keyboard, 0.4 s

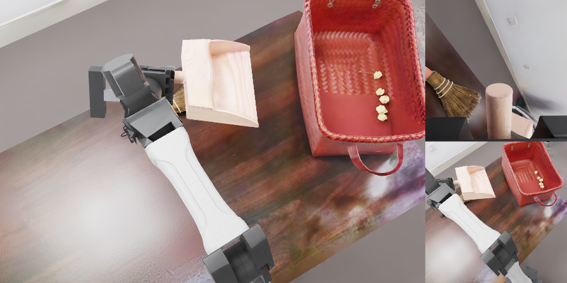R -85 779 418, -6 65 76, 10 -75 65, 22. Camera 1005, 0 94 33, 100 0 0

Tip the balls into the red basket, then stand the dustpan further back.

> a102 f54 s85 e1 l3 x22
